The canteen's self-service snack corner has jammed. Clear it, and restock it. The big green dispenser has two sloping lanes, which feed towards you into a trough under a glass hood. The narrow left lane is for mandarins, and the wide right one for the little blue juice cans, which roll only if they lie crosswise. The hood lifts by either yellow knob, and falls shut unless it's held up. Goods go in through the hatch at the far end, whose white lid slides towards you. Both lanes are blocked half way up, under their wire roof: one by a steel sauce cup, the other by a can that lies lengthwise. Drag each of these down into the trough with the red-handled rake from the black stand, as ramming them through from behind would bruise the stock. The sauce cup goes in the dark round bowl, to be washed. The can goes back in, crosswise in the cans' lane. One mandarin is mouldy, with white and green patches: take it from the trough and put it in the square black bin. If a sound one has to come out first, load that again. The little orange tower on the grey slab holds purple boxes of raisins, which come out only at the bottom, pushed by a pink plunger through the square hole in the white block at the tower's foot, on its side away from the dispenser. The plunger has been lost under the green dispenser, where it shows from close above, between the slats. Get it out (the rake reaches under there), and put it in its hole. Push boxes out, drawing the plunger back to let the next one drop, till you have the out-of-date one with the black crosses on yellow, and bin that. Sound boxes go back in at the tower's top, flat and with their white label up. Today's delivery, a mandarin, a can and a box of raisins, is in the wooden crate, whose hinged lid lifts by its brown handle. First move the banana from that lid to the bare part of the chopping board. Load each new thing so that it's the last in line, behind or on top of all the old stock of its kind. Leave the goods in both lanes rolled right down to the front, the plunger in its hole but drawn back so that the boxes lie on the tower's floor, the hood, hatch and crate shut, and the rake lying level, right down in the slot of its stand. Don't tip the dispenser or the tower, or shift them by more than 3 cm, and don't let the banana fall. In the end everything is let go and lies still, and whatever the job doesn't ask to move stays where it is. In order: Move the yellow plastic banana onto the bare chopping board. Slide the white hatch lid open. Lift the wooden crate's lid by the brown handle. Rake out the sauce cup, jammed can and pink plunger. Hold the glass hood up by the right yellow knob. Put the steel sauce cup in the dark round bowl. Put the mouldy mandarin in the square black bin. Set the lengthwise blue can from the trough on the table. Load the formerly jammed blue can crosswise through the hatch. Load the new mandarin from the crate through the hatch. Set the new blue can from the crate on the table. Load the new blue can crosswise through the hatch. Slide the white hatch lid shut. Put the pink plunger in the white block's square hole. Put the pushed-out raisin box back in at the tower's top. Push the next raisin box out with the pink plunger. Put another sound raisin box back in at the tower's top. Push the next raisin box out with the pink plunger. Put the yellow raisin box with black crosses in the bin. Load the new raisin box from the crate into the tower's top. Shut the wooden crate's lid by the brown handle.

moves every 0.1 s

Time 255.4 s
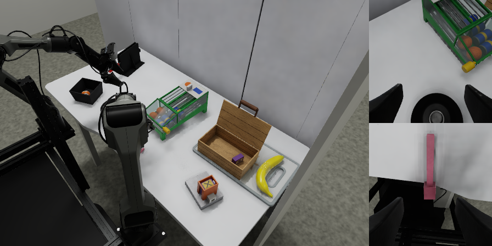C547 R449693395490599489580502440064 L435663469564577508514499401080

R495506494496500502500
R496505496497500501500
R497505496497500501500
R497505497497500501500
R498505497
R498505497
R498505497
R498505497
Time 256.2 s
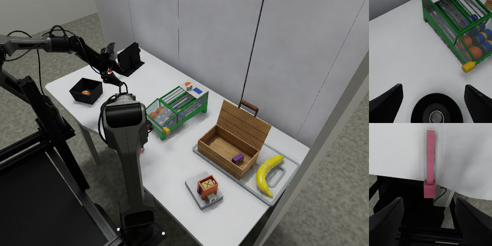C547 R449693394490599489580502441064 L435663469564577508514499401080

R498505497
R498504497
R499502498
hold
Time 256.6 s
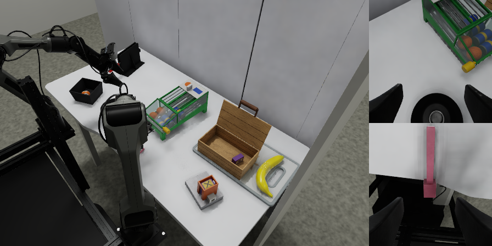C547 R448694394489598487580501441064 L435663469564577508514499401080

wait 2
R499505499500500500494
R499510498500500500494
R498517498500500500488
R497520499501500501488
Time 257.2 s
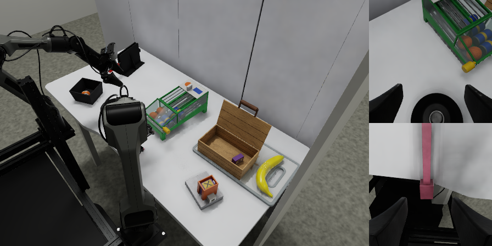C547 R448697392489598484580499441052 L435663469564577508514499401080

R497519500502500501488
R497516501502500501489
R497513501502500500493
R497511502
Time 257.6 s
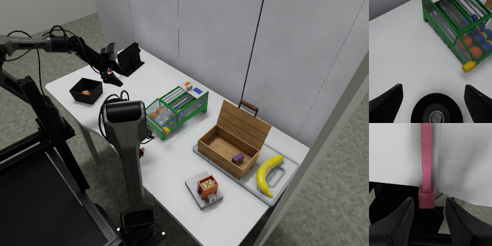C547 R448702391489598485580500441039 L435663469564577508514499401080

R497510502
R498509502
R498509501
R497509501
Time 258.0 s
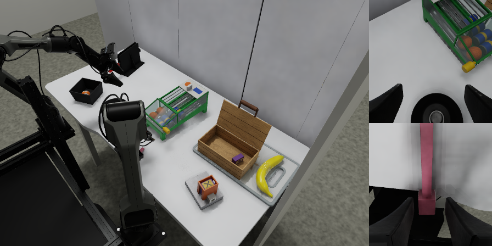C547 R447705391489598485580500441039 L435663469564577508514499401080

R497507502
R498504502
R498502502
R499501502
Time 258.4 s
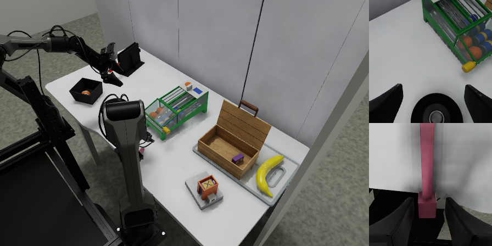C547 R447706391489598485580500441039 L435663469564577508514499401080

R499501502
R498501502
R498501502
R499501503
R499501502
R499501502
R499501502
R499500503
R499500503
R499500502
R499500502
R499500502
R499500502
R499500502
hold
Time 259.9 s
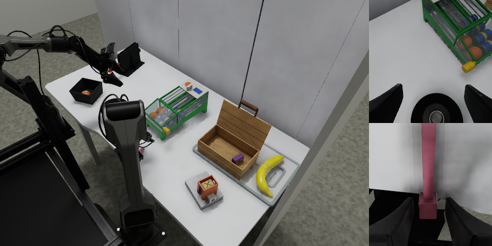C547 R447706391489598486580501441039 L435663469564577508514499401080

hold
hold
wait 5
R500500500500500500494
R500500500500500500494
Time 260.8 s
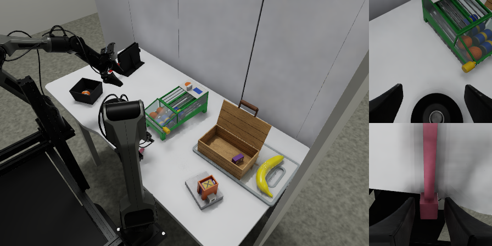C547 R447706391489598486580501441035 L435663469564577508514499401080

R500500500500500500488
R500500500500500500488
R500500500500500500488
R500500500500500500488
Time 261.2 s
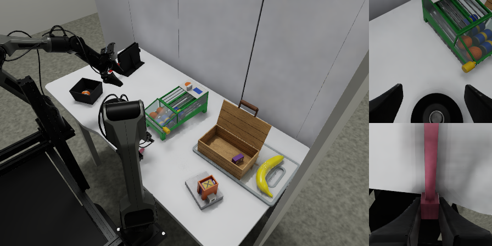C547 R447706391489598486580501441020 L435663469564577508514499401080

R500500500500500500489
R500500500500500500494
R500500500500500500494
R500494501500500500494
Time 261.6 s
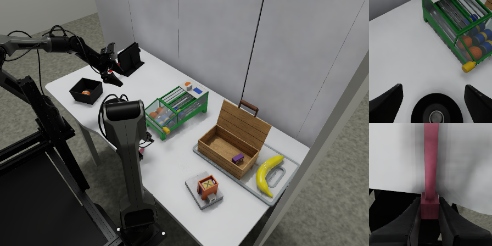C547 R447706391489598486580501441020 L435663469564577508514499401080

R501489502500500500504
R502476503
R504464506
R504464507
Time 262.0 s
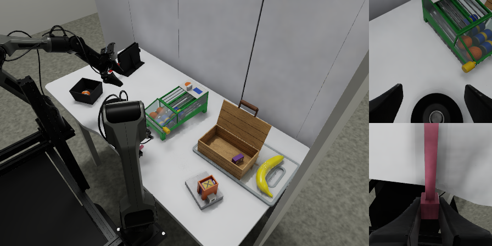C547 R447700392488598486581501441020 L435663469564577508514499401080

R505470506
R505481504
R505489503
R504493503
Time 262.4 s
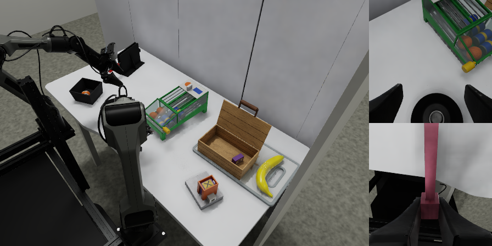C547 R447696392488598485581501442020 L435663469564577508514499401080

R504494503
R504494503
R504494504
R504494504
R504494503
R504494503
R504494504
R504494504
R504494503
R504494504
R509493501502498499500
R515491497502495500500
R525487490504489500500
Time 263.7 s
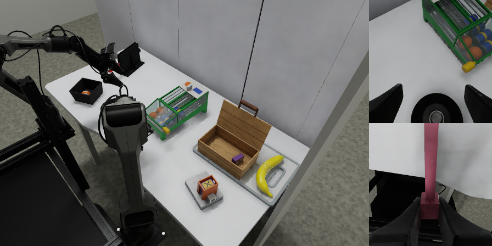C547 R448694392488598487583503444020 L435663469564577508514499401080

R534485483505483500500
R527488486504486499500
R529487485505485499500
R532486483506483499500
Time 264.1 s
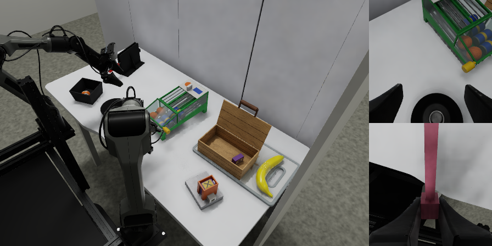C547 R457691387489599490591506458020 L435663469564577508514499401080

R528487485506485499500
R531486485507485498500
R534485483508485497500
R530487485508486497500
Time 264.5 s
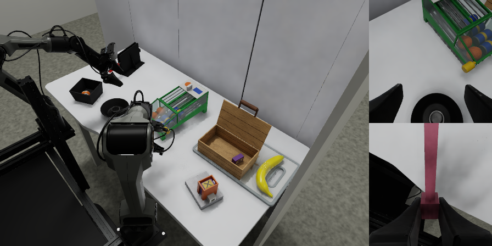C547 R467686381491599496596508474020 L435663469564577508514499401080

R532487484509486496500
R535486483510486495500
R532486484509487495500
R535486483508487493500
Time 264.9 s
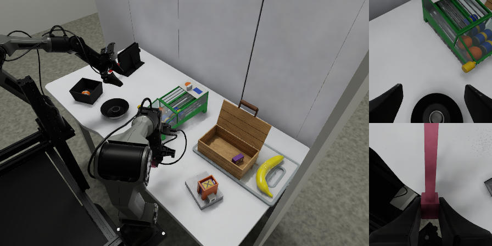C547 R476683375494600504599506489020 L435663469564577508514499401080

R537486482508488491500
R537487481508488491500
R538488479506489490500
R539488478504489488500
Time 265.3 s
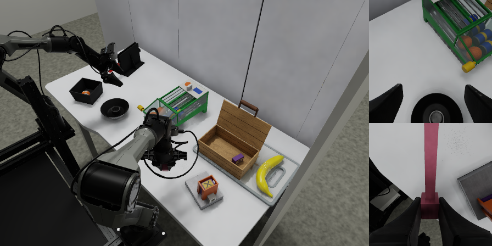C547 R488679368501599512600499501020 L435663469564577508514499401080

R541488478503489487500
R529491485502492490500
R529493484499492492500
R533494482497492491500
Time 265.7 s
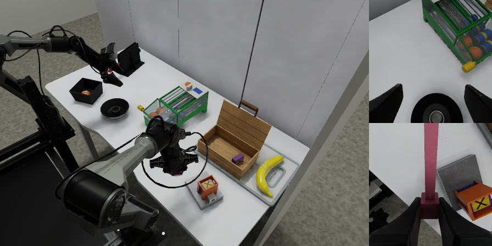C547 R497677362509599513599490510020 L435663469564577508514499401080

R540494478495491490500
R530494484496493492500
R531495484494492493500
R535496482492491495500
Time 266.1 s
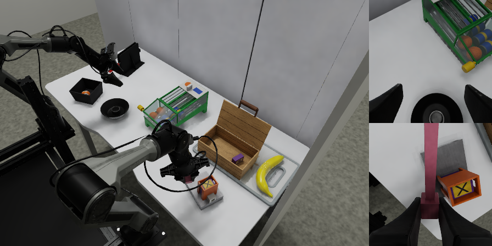C547 R507677356514599508597484519020 L435663469564577508514499401080

R539497480490491495500
R541500479488489497500
R540503479488488499500
R535502482489489500500
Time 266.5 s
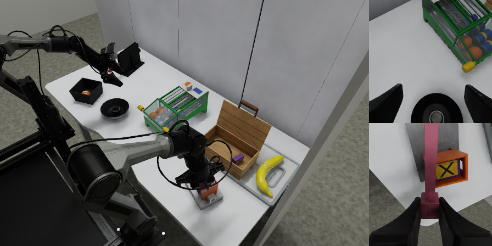C547 R518678349514599497594488532020 L435663469564577508514499401080

R531503485491490502500
R526504487492491502500
R523504489493492502500
R520503491494493501500
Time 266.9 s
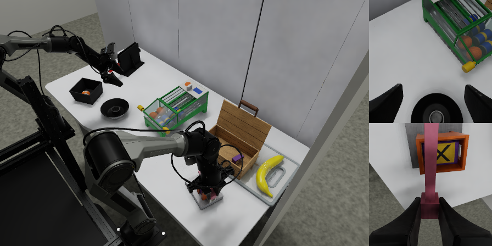C547 R524680345511599490591494541020 L435663469564577508514499401080

R518501492495495501500
R515500494497496500500
R513500494497497500500
R512501494497497501500
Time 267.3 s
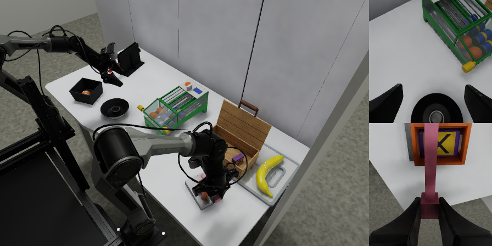C547 R527682343509599487589498545020 L435663469564577508514499401080

R513501494497497501500
R513501494497497501500
R511500495497498500500
R509499497
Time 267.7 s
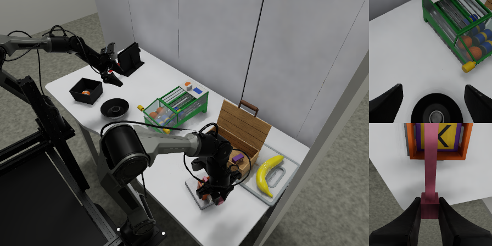C547 R529683342507599484588502548020 L435663469564577508514499401080

R507497498
R506497498
R506497498
R506497499
R506497499
R506497499
R506497498
R506497498
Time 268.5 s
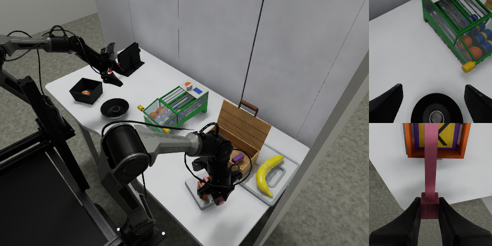C547 R530683342507598484587502549020 L435663469564577508514499401080

R505498499
R504498499
R504498499
R504498499
R504498499
R503498499
R503499499
